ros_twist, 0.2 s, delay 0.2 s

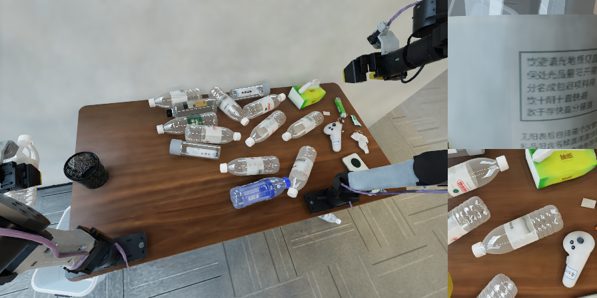R 276 -408 322, 48 1 -88, 0 -100 -1, 94. L 198 534 122, 11 -8 -99, 11 -99 9, 53. Camera -69 145 687, 43 -23 -87, -24 -96 13

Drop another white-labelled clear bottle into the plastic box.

right_twist: {linear: {x: 0.000, y: 0.000, z: 0.000}, angular: {x: 0.00, y: 0.00, z: 0.00}}
right_gripper: {position: 0.094}
left_twist: {linear: {x: -0.070, y: 0.098, z: -0.083}, angular: {x: -0.03, y: -0.01, z: -0.04}}
left_gripper: {position: 0.047}
